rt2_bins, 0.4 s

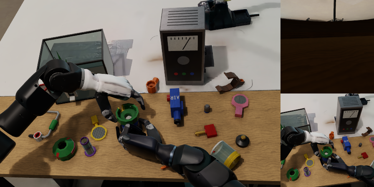R 439 28 30, 82 53 -22, -55 84 0, 57, tips -18 66 182, -20 143 190, -26 87 129, -44 91 126, -64 96 121. L 448 30 67, -41 -27 -87, 55 -83 0, 74, tips 9 81 159, 8 176 161, 19 114 109, 37 109 105, 54 114 103. Camera 12 -189 710, 60 23 -76, 19 -97 -14

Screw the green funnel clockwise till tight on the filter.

0 127 128 128 128 128 128 65 128 128 128 128 128 128 128 128 128 128 128 128 128 128 128 128 128 128 128 128 128 0 128 128 128 128 128 128 128 128 128 128 128 128 128 128 128
